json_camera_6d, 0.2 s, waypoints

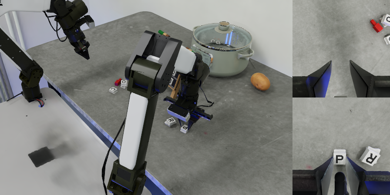R 131 93 1057, 1 79 62, -79 -37 48, 21. L -239 -167 1262, 30 66 69, 43 55 -71, 31. Camera 736, 0 -79 -61
{"right": {"position": [0.131, 0.093, 1.057], "rotation": [-0.608, 0.492, -0.623, -0.794, -0.370, 0.483], "gripper": 0.021}, "left": {"position": [-0.239, -0.167, 1.262], "rotation": [0.853, -0.510, 0.113, 0.426, 0.554, -0.715], "gripper": 0.031}}

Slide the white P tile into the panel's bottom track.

{"right": {"position": [0.129, 0.069, 1.043], "rotation": [-0.651, 0.482, -0.587, -0.759, -0.391, 0.521], "gripper": 0.008}, "left": {"position": [-0.239, -0.167, 1.262], "rotation": [0.853, -0.510, 0.113, 0.426, 0.555, -0.714], "gripper": 0.031}}
